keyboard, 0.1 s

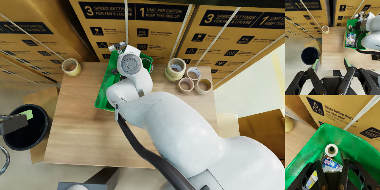R -104 708 390, -20 87 44, 89 -2 45, 60. L -363 395 73, 1 87 49, 100 0 -1, 86. Camera 796, 0 95 31, 100 0 0

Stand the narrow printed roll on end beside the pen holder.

R> a1 f2 w1
